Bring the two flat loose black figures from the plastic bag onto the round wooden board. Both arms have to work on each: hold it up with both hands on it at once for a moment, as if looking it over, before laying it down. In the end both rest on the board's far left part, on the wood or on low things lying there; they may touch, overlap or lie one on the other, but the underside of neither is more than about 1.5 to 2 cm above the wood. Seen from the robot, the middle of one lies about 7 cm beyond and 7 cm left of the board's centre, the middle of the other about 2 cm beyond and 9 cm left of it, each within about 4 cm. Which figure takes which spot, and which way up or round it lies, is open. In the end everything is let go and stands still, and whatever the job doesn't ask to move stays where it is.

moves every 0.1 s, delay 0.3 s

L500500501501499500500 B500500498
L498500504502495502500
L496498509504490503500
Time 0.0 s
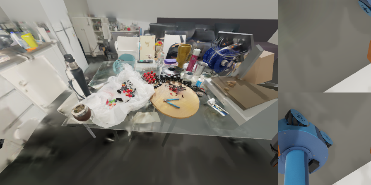C542 R626597261500595470572479434068 L382596261499596472573481434068 E500542

L495497514506486504500
L494495517508482505500
L492493519510478506500
L491492522511476506500
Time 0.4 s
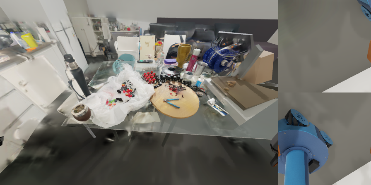C542 R626597261500595470572479434068 L381595264498597476580487441068 E500542

L490490523512475505500
L488488524513473504500
L487486524514472504500
L488485524513473503500
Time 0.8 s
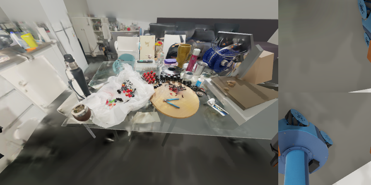C542 R626597261500595470572479434068 L377592272495599490596501471068 E500542

L488485522513475501500
L488485520513476500500
L489485518512478500500
L490487515510481500500
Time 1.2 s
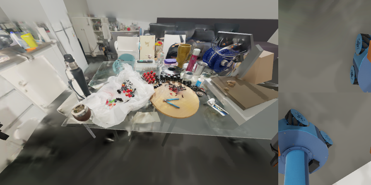C542 R626597261500595470572479434068 L372585282491599507599508514068 E500542

L492489512509484499500
L494492509507489499500
L496496505504494499500
L499499502
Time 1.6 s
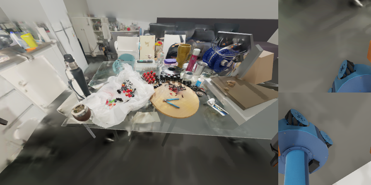C542 R626597261500595470572479434068 L368579289486597520589504545068 E500542

hold
hold
hold
hold
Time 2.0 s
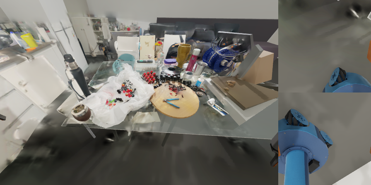C542 R626597261500595470572479434068 L366577291486596523586500552068 E500542

R497501503501500501500
R489502511503498502500
R478503523505496504500
R466504533508494507500
R453505541510493510500
R441504546511492512500
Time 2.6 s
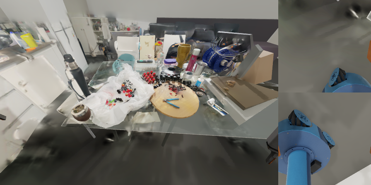C542 R623598265498596473573483434068 L366577291486596524586500552068 E500542

R430502548512490513500
R419499548513489515500
R409496546514489516500
R402492541514489517500
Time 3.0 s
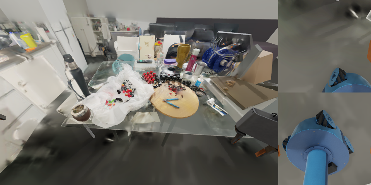C542 R602599283485598488581505442068 L366577291486596524585500552068 E500542

R396487534513489519500
R394483525512489520500
R394480517511490520500
R398478509510491519500
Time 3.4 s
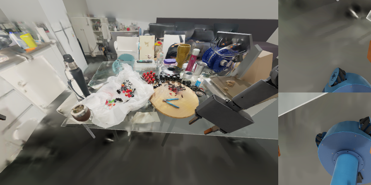C542 R562597302462592503584536459068 L366577291486596524585500552068 E500542

R404476501509491518500
R413475496508493517500
R423476492507494516500
R435478489505495514500
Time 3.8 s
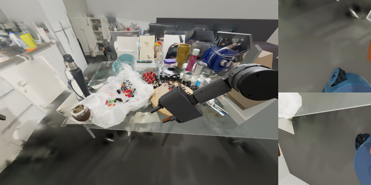C542 R519588308436576510573565479068 L366577291486596524585500552068 E500542

R449481489504496511500
R464486491503497508500
R479492494501498505500
R492497497
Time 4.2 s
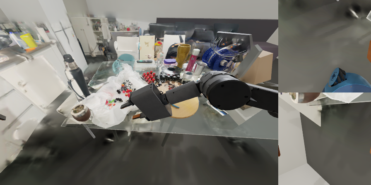C542 R488578305420559511558581491068 L366577291486596524585500552068 E500542

hold
hold
hold
hold
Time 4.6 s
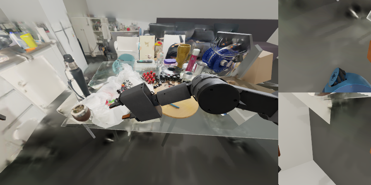C542 R481575303416553510553585493068 L366577291486596524585500552068 E500542

B504497495
B508494490
B512491486
B514489485
B515488484
B515488484
B515488484
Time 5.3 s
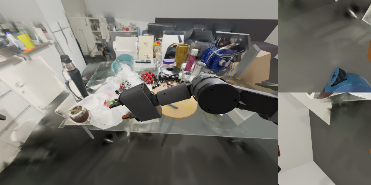C543 R478579306416553511553585493068 L363581296486596524586500551068 E500542

B515488484
B515489484
B515489484
B515489484
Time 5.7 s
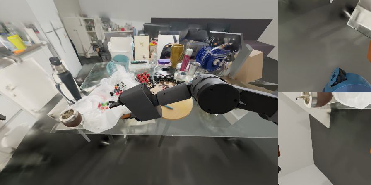C542 R479583308416553511553585492068 L365586299486596524587500550068 E500542

B515488484
B515488484
B515488484
B515488484
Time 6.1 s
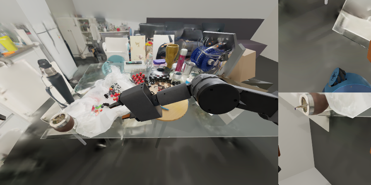C542 R479578308416553511553585493068 L364580298486596524586500551068 E500542

B515488484
B515489484
B515489484
B515489484
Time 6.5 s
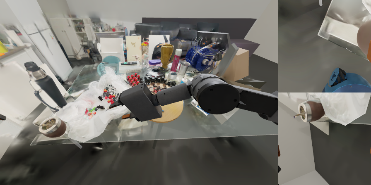C542 R476577309416553512553585492068 L362580300486596524587500550068 E500542

B515488484
B515488484
B515488484
B515488484
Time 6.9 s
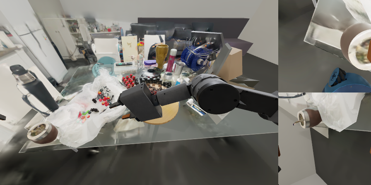C542 R478579307416553511553585493068 L364581297486596524586500551068 E500542

B515489484
B515489484
B515489484
B515488484
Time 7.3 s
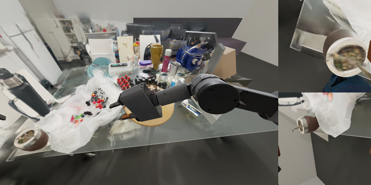C542 R478578306416553510553585493068 L363581295486596524586500551068 E500542

B515488484
B515488484
B515488484
B515489484
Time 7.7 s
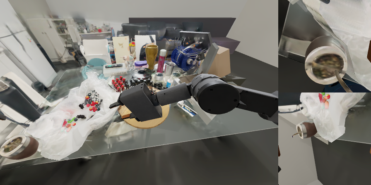C542 R479578307416553511553585493068 L365580297486596524586500551068 E500542

B515489484
B515489484
B515488484
B515488484
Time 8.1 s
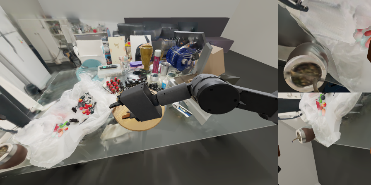C542 R479578311416553512553585492068 L365580302486596524587500550068 E500542

B515488484
B515489484
B515489484
B515489484
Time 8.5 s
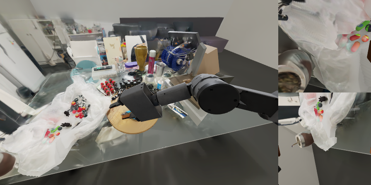C542 R478577306416553511553585493068 L364580295486596524586500551068 E500542

B516488484
B516488484
B516488484
B515489484
